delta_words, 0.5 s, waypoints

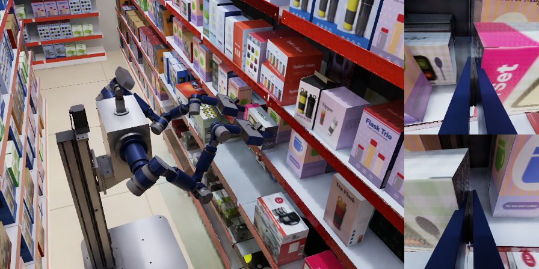R 324 967 1408, 86 37 34, 36 3 -93, 0. L 244 965 1640, 91 36 20, 22 -3 -97, 0. Base. Camera 1442, 0 56 83, 100 0 0

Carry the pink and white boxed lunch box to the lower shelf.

R left 26 near 6 ccw 1 L left 30 up 1 near 8 ccw 1 B500500500
